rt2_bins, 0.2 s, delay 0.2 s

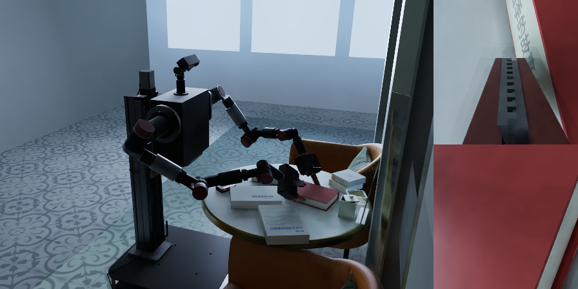R 625 84 58, 53 59 -61, 16 -78 -61, 70. L 674 235 34, 54 -39 -75, -40 -90 18, 0. Base. Head 0 51. Camera 877 -1630 909, -35 87 -34, 93 37 0

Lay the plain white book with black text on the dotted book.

0 128 128 128 128 128 128 0 128 128 128 128 128 128 255 128 128 128 128 128
